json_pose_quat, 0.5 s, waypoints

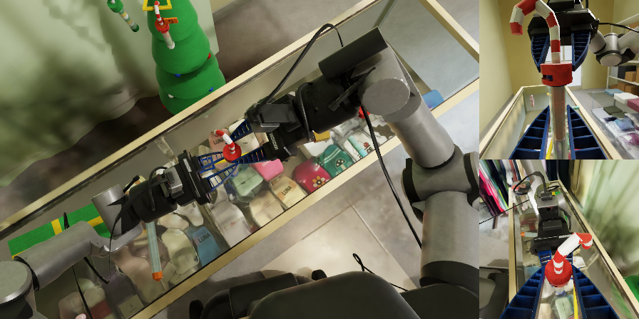R 369 -10 267, -5 82 -57, 100 6 -1, 36. L 367 2 201, 16 -97 17, -99 -17 -1, 22. Camera 186 31 910, 25 -6 -97, -25 -97 0
{"right": {"position": [0.369, -0.010, 0.267], "rotation": [0.341, -0.607, -0.643, -0.318], "gripper": 0.036}, "left": {"position": [0.367, 0.002, 0.201], "rotation": [0.493, 0.490, -0.416, 0.587], "gripper": 0.022}}

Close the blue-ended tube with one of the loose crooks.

{"right": {"position": [0.369, -0.011, 0.259], "rotation": [0.339, -0.610, -0.643, -0.315], "gripper": 0.000}, "left": {"gripper": 0.000}}
